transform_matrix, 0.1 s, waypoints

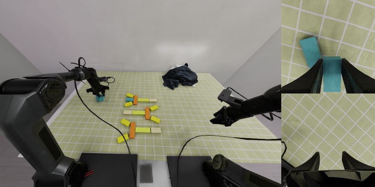R 200 -368 117, 18 16 -97, 64 -77 -1, 45. L 430 324 47, 14 7 -99, 24 -97 -3, 28. Camera 16 28 504, 68 -1 -73, -1 -100 1
right matrix: 0.747 0.641 0.178 0.200 0.621 -0.768 0.157 -0.368 0.237 -0.007 -0.972 0.117; gripper: 0.045
left matrix: 0.961 0.241 0.136 0.430 0.233 -0.970 0.067 0.324 0.148 -0.033 -0.988 0.047; gripper: 0.028

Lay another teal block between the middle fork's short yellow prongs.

right matrix: 0.745 0.643 0.177 0.200 0.623 -0.766 0.159 -0.368 0.238 -0.008 -0.971 0.117; gripper: 0.046
left matrix: 0.981 0.147 0.125 0.419 0.142 -0.989 0.045 0.295 0.130 -0.027 -0.991 0.053; gripper: 0.000
